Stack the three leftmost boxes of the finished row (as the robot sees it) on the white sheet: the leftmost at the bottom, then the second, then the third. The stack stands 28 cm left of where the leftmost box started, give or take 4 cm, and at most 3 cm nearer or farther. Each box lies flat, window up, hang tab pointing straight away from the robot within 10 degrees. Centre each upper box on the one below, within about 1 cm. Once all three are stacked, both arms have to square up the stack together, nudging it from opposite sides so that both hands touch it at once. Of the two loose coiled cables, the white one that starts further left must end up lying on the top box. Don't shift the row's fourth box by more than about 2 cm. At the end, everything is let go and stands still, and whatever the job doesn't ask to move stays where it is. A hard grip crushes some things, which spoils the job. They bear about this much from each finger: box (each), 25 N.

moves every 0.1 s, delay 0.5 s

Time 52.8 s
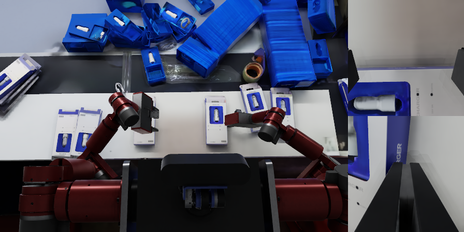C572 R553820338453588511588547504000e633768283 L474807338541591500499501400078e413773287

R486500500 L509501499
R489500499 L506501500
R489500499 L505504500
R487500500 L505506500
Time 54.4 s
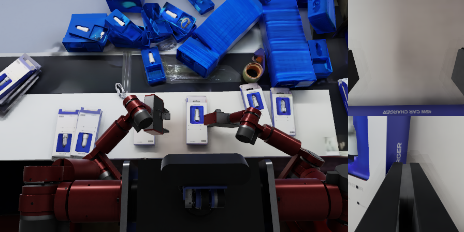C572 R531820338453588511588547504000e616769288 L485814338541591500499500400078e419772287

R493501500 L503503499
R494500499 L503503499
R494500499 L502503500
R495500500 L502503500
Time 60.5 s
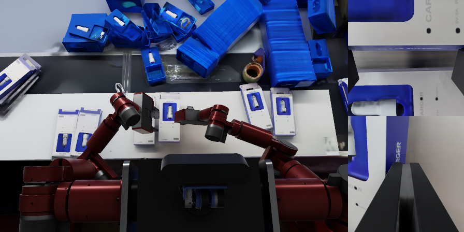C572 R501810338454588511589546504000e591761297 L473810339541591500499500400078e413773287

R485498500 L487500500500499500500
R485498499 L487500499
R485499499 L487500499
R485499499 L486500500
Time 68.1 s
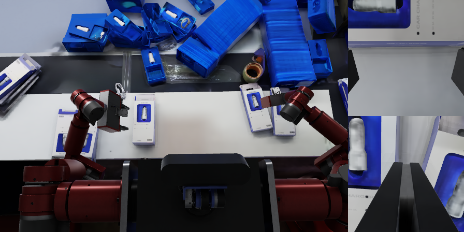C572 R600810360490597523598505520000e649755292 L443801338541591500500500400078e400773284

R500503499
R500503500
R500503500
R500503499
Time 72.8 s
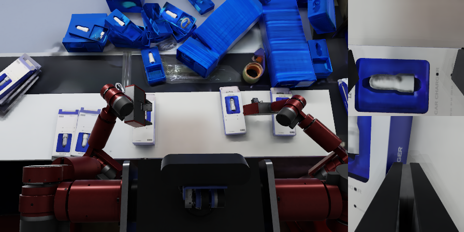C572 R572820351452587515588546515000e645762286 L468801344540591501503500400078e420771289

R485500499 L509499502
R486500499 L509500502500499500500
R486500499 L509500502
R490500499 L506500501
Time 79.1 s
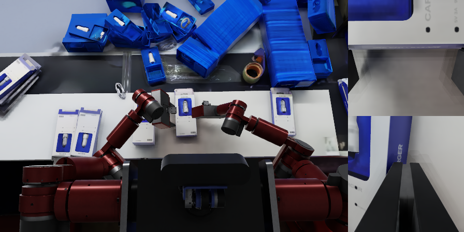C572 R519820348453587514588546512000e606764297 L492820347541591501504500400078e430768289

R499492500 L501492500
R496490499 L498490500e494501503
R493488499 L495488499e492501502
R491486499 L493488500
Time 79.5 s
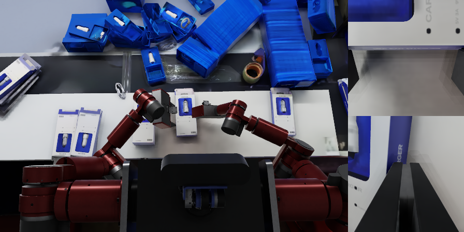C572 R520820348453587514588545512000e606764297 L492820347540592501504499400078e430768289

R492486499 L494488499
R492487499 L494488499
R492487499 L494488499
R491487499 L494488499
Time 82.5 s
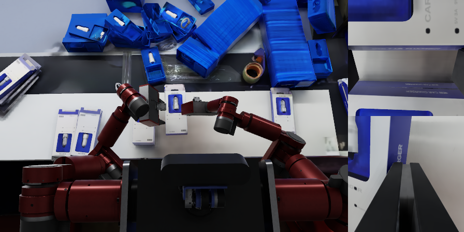C572 R508803346453587515588545512000e597758302 L480803345540592501504500400078e425769290

R485499496 L487500498
R485499496 L487500498500501500500
R485499496500501500500 L487500498
R486499496 L488500498
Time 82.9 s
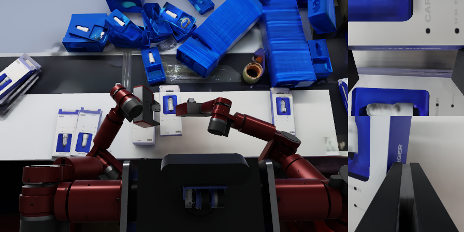C572 R502803345453587515588546512000e592757302 L474803343540592501504500400078e422770289

R486499496 L488500497
R485499496 L487500497
R485499496 L487500498
R485498496 L487500498
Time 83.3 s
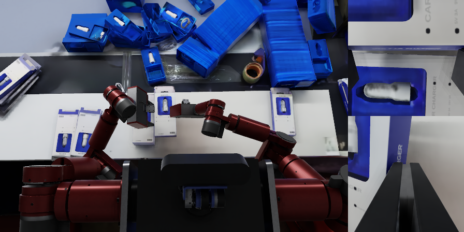C572 R496803343453587515588546511000e588756302 L469803342540592501503500400078e419771288

R485498496 L487500498
R486499496 L488500498500501500500
R486499496 L488500498
R486499496 L487500498e500502494
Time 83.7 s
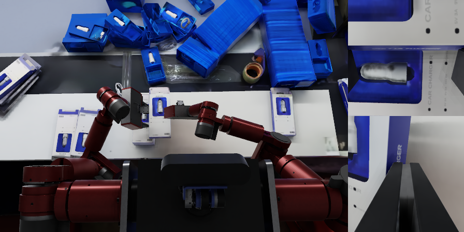C572 R491803342453587515588546510000e583754301 L463803341540592501503500400078e416772287

R486499496e492491504 L488500498e501502494
R488499497500501500500e494490505 L491499498
R490498499 L492499498
R490499497 L492500498
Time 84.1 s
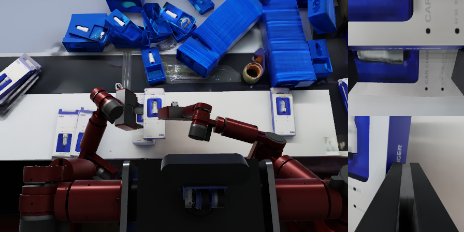C572 R485803341453587515588546510000e578752301 L457803340540592500502500400078e413773285

R491499497 L493500499
R492498498 L493500499
R494498498 L496500499
R494500498 L497501499e505501497
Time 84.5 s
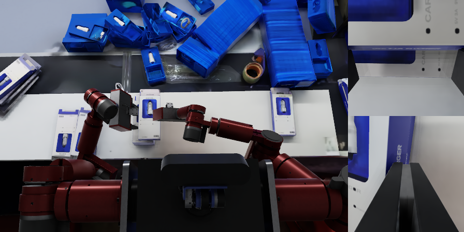C572 R481803340453587516588546509000e575749301 L453803339540592500502500400078e412774284

R494501498e498494504 L496501499e505501496
R494501498e499493505 L497501499
R495500500 L497501500
R495500498 L497501499
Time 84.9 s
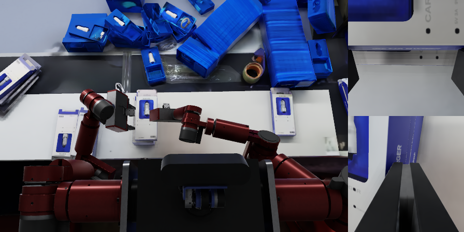C572 R477803339454587516589546509000e572747301 L450803339540592500502500400078e410774283

R497499498 L498500499
R497500498 L498501500
R496501498 L498501500e506501497
R496501498 L498501499e508501497
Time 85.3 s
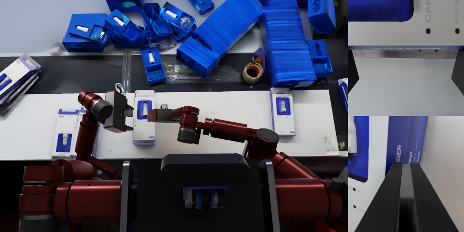C572 R475803339454587516589545509000e570745301 L447803338540592500502500400078e411774282

R497501499 L500501500
R498501499 L500502500
R499501499e502497504 L500502500
R499502499e503497505 L500502500
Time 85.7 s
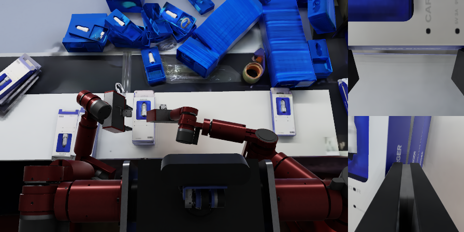C572 R474803339453587516588546509000e569744301 L446804338540592500501500400078e410775282

hold
R499500499 L501501500e507500498
R499501499 L500502500e508500497
hold
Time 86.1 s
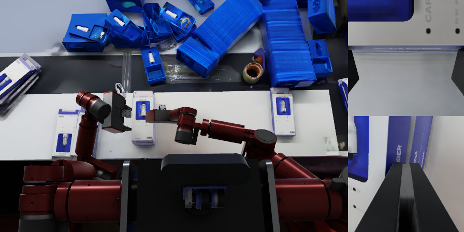C572 R473804339454587516589545509000e568744300 L446804338540592500502500400078e412775281

R500500499 L500500499
R501500499 L499500500
R502500499 L498500500
R503500499 L498500500
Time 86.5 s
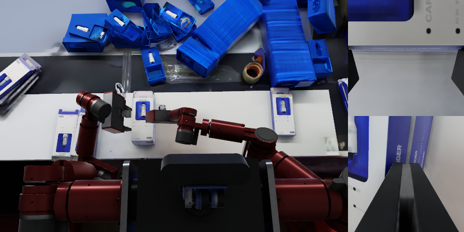C572 R473805339453587516588546510000e569743302 L445805338540592500501500400078e413775281

R503500500 L497500500e507500499
L498500500e508499499
hold
hold
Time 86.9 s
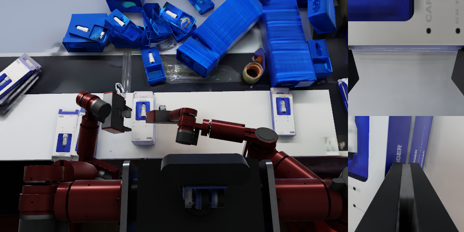C572 R473805338453587516588546510000e569743302 L445805338540591500502500400078e414775280

hold
hold
R500503500 L500504500
R500507500 L500507500
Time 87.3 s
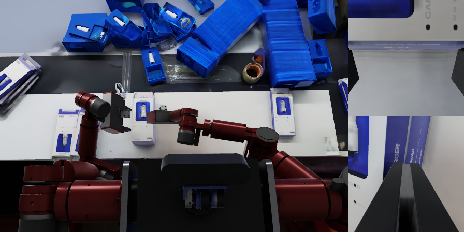C572 R474805338453587516588546510000e570744302 L445805338540591500502500400078e415775280

R501508500 L499507500
R501506499 L499506500
R501506500 L499506499
R500505500 L499504499
R500504500 L499504499e507500497
R500504500 L500504500e508500497
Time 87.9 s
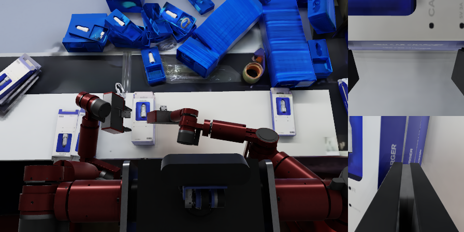C572 R474807338453587516588546509000e570744302 L445807338541591501502500400078e415775279

R500504499 L502504500
R499504499 L501504500
R499504500e500497503 L500503499
R500503500e501496504 L500503499
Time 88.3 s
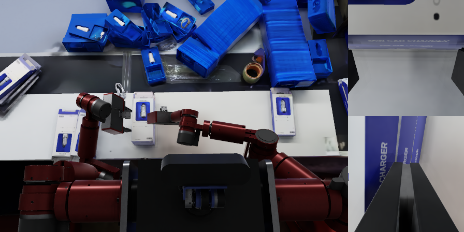C572 R474809338453587516588546509000e570745301 L444809338540592501502500400078e415775278

R501502502 L500503500
R500502500 L500503500e507499498
R500503499 L500502500e508499498
R500503500 L502502499
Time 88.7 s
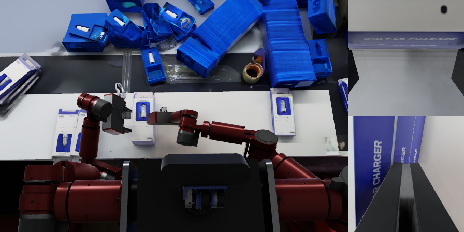C572 R474810338453587515588546509000e570745300 L445811338540591500502500400078e417775278

R500503500 L501503499
R500503500 L501502500
R500502500 L500501500
R499501499 L501501500
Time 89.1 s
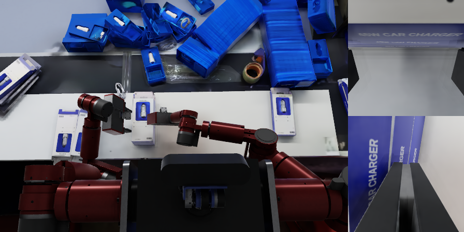C572 R474811338453587516588546509000e570744301 L444812338540592501502500400078e418775277

R498501499 L502501500
R498501500 L502501500e509499499
R498500500 L502500500e510498499
R498500500e499495503 L503499500
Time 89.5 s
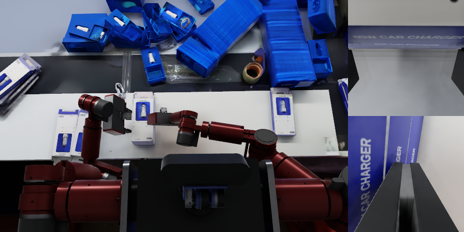C572 R474812338453587516588546509000e569745301 L445813338540591500502500400078e418775277

Re500496504
hold
hold
hold
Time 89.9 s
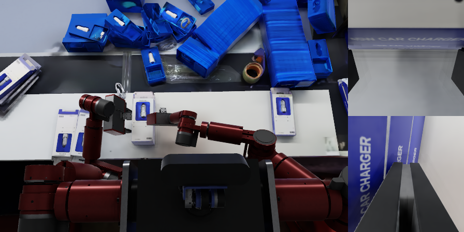C572 R473813338453587516588546509000e568744300 L445813338540592500501500400078e420775276

R502499499 L498500500
R505499499 L495500500
R509498500 L492499504501505501484
R511496499 L490498508502509503484
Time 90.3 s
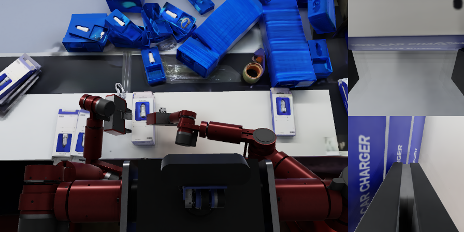C572 R473813338453587516588546510000e569743301 L445813338540592500501500400078e421775277

R511496499 L489497510503509503495
R509497500 L492497509502507502500
R509496500 L493498510501507503500e497495512
R511495499 L493499512502508504500e497494514
R512496499 L494499513502508503500
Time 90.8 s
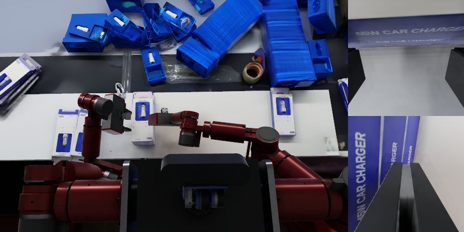C572 R476812338453587516588546510000e572744303 L443813339539592499496501400066e419775278

R509497500 L495499510502507502500
R508496500 L495498510502507503500
R510495499 L494499512502508503500
R511495499 L494499513502509503500
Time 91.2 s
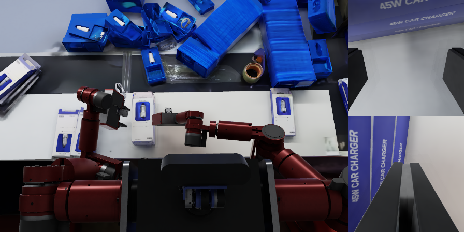C572 R480810337453587516588546510000e577746305 L440812343535594497484503401063e416773284

R508497499e508507497 L495499509501507503500
R508497500500500500540e507508496 L495499511502506503500
R509496498499500501540 L496500513502508503500
R511495499500500500540 L496500513502509503500
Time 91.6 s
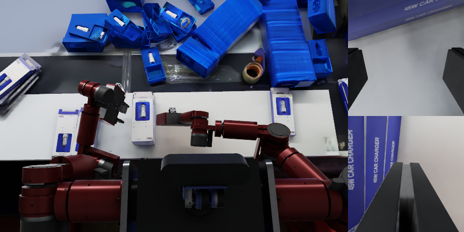C572 R483808337453587516588546510000e582747307 L438812347531595496473504404063e413771288

R509497499500500500540 L496499511502507503500
R508496499500500500527 L496500510501507503500
R511496499500500500509 L496500512502508503500
R511495499 L495499514502508503500
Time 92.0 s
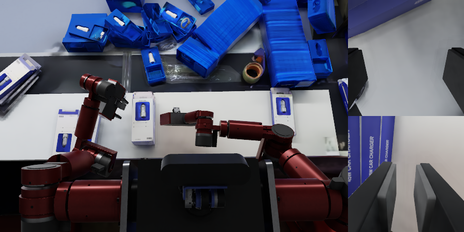C572 R488806336453587516588546510024e586750307 L436812352526596495460506408063e410768294

R509497499 L497500511501507503500
R508497499 L497500511502507503500
R510496499 L497501513502508503500
R511495499 L497502513502509503500
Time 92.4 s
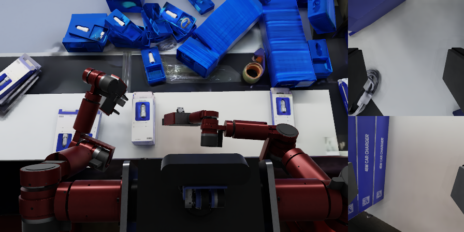C572 R492804336453587515588546510077e590751307 L434812357521598494449506414063e408765299

R509496500 L498501511502508503500
R509496500 L497501511501507503500
R510496499 L497501512501508503500
R509497499 L497501512502507503500
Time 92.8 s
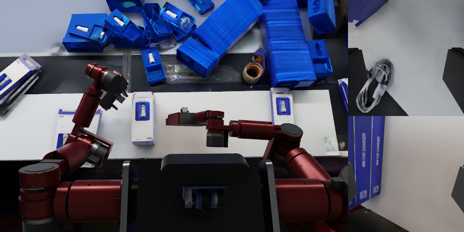C572 R496803335453587515588546510078e594752308 L433812363516599495439506421063e406761304

R508497499 L498501510502506502500
R506497499 L498500507501505502500
R506498500 L499501506501504502500
R506498500e504504497 L500503507501505502500
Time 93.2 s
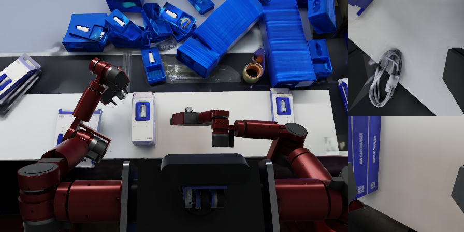C572 R500801335453587515588546510078e598753308 L432813368511599495429505430063e406757308

R506498499e503504497 L500503506501505502500
R505498498 L500502506501504501500
R503498500 L500502504
R503498500 L499501503500502501500
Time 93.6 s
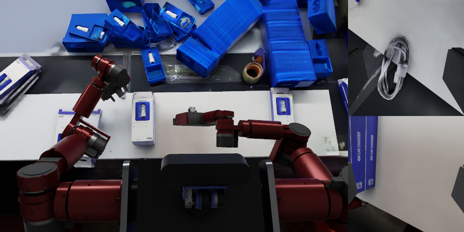C572 R503799334453587515588546510078e601753309 L431813371508600497423504436063e405754311

R504498499 L500502504501503501500
R504499500 L500502504501503501500
R503499500 L500502503500503501500
R503499500 L500501504500503501500
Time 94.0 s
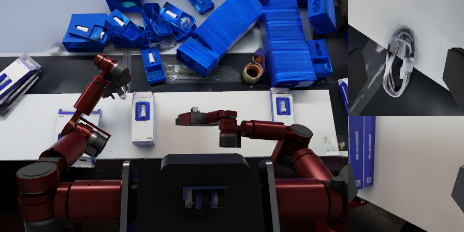C572 R506799334453587515588546510078e603754308 L431815374506600497419503441063e406752313

R503499500 L500501504501503501500
R502499499 L500501503
R502499499 L500501502500501501500
R502499500
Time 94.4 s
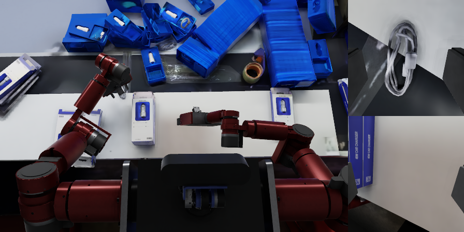C572 R507798334453587515588546510078e604754308 L431816376504600498417502445063e406751314

R502499500 L501501501500502501500
L501502501
R502499500 L501502501501502500500
R502499500 L500502501
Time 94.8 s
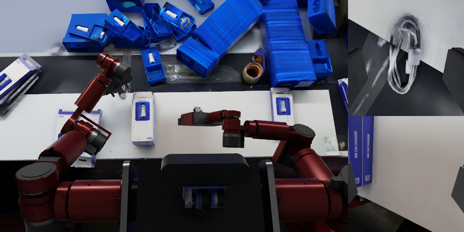C572 R508797334453587515588546510078e605755308 L431816377503600499415502448063e406750315

R502499500 L500503500500501501500
R502499500 L500502501500502501500
R502499500 L501502501
R502499499 L501502501501501501500
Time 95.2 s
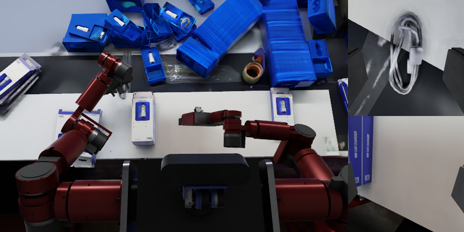C572 R509797334453587515588546510078e606755308 L431817378502600499414501450063e407749315

L501502501501502501500
R501500500
hold
hold
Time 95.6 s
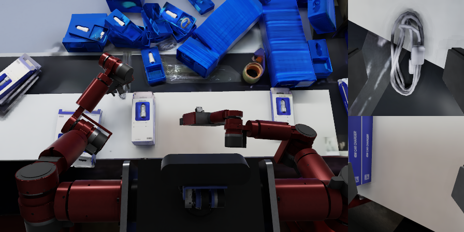C572 R510797334453587515588546510078e606755308 L431818378501600499412501452063e407750315

hold
hold
L498504500500503500500
L497507500500506500500
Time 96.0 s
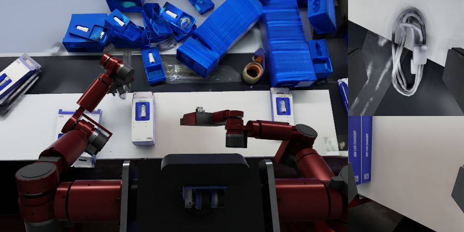C572 R510796333453587515588546510078e607755308 L431818378500600500411500454063e407750315

L497509499499504500500
L499510500
L500506500
L500503500
L500503500
L500502500500500500495
L500501500500500500495
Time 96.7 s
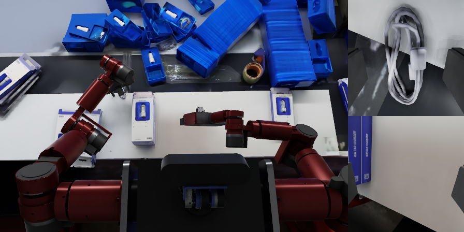C572 R511796333453587515588546510078e607755308 L431821378500600500409500459063e407750315

L500500500500500500493
L500500500500500500493
L500500500500500500493
L500500500500500500493
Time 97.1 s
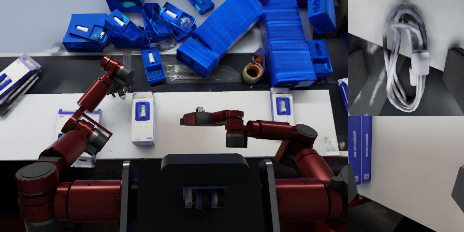C572 R511796333453587515588546510078e607755308 L431823378500600500409500459062e407750315

L500500500500500500493
L500500500500500500493
L500500500500500500493
L500500500500500500493
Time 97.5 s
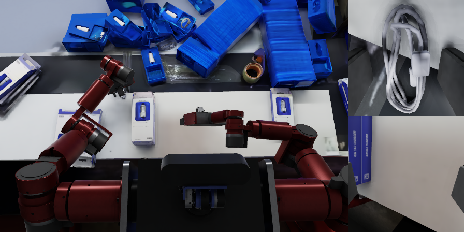C572 R511796333453587515588546510078e607755308 L431823378500600500409500459052e407750315

L500500500500500500493
L500500500500500500493
L500500500500500500493
L500500500500500500493
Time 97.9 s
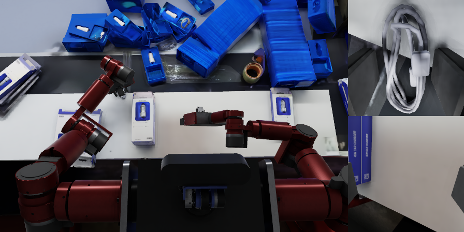C572 R511796333453587515588546510078e607755308 L431823378500600500409500459044e407750315

L500500500500500500493
L500500500500500500493
L500500500500500500495
L500500500500500500507
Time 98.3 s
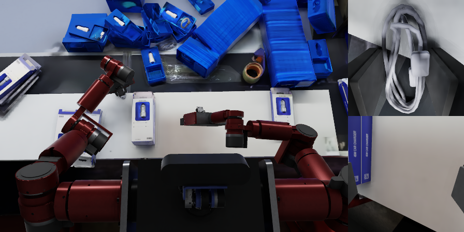C572 R511796333453587515588546510078e607755308 L431823378500600500409500459032e407750315

L500496500
L500492500
L499489501
L499486501
